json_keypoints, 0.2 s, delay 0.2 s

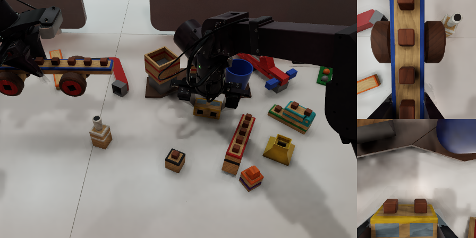R 438 -42 23, 29 -7 -95, -21 -98 1, 63. L 420 312 144, -1 -37 -93, -100 0 1, 31. Camera -74 40 533, 68 -2 -74, 0 -100 2
{"right": {"points": [402.9, -33.4, 137.8, 446.4, -1.0, 22.9, 428.8, -82.5, 23.6]}, "left": {"points": [421.4, 355.6, 255.4, 394.8, 311.5, 144.0, 446.2, 311.6, 143.6]}}

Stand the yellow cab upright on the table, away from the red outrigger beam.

{"right": {"points": [377.5, -31.0, 171.4, 419.2, -16.8, 57.8, 411.6, -58.6, 57.7]}, "left": {"points": [421.3, 355.6, 255.5, 410.5, 311.7, 143.8, 430.5, 311.7, 143.7]}}
